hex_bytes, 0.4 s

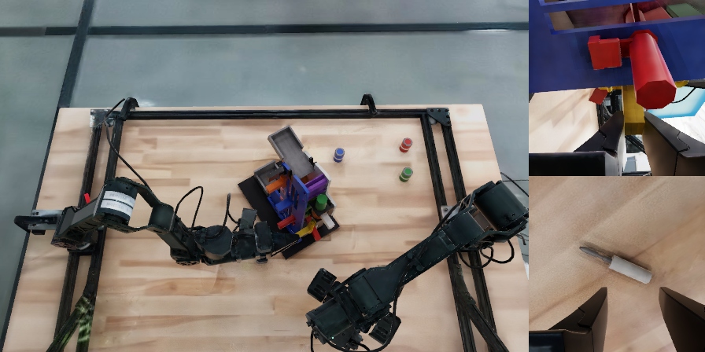R 168 976 141, 0 100 3, -82 -2 57, 35. L 56 941 289, 98 4 19, 6 -100 -8, 12. Camera 1041, -1 90 43, 100 1 0

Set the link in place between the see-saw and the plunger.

7E88297E984B803B998E4800800800800800800FFF
